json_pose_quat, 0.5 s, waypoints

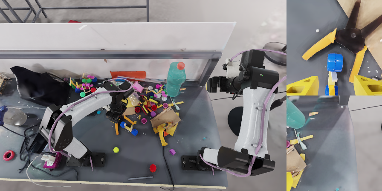R 275 -344 301, 46 1 -89, -1 -100 -2, 94. L 207 139 98, -5 6 -100, 91 -41 -7, 37. Camera -114 -22 892, 50 3 -87, 4 -100 -2
{"right": {"position": [0.275, -0.344, 0.301], "rotation": [0.009, -0.972, 0.005, -0.237], "gripper": 0.094}, "left": {"position": [0.207, 0.139, 0.098], "rotation": [0.038, -0.840, -0.540, 0.005], "gripper": 0.037}}

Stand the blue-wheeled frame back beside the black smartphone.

{"right": {"position": [0.275, -0.344, 0.302]}, "left": {"position": [0.184, 0.098, 0.109], "rotation": [0.083, -0.869, -0.484, -0.052], "gripper": 0.043}}
